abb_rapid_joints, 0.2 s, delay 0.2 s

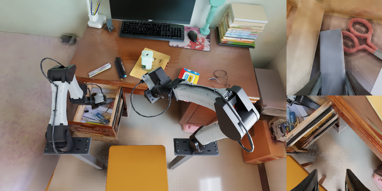R joints 41 82 44 -20 -4 0, 251 -76 73, 36 41 -84, 68 -73 -6, 33. L joints 5 162 61 33 41 77, 366 228 -240, 34 -63 -70, -94 -25 -23, 27. Camera -190 -44 824, 50 -1 -87, 1 -100 1
T_ROB_R: MoveAbsJ [41.0,81.6,43.9,-19.5,-4.0,0.4], vmax, fine, tool0;
T_ROB_R: g_MoveTo 32.8;
T_ROB_L: MoveAbsJ [4.6,161.9,60.9,33.2,40.5,76.7], vmax, fine, tool0;
T_ROB_L: g_MoveTo 27.0;

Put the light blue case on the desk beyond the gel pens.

T_ROB_R: g_MoveTo 31.8;
T_ROB_L: MoveAbsJ [5.8,148.6,47.1,32.6,41.0,78.2], vmax, fine, tool0;
T_ROB_L: g_MoveTo 11.2;
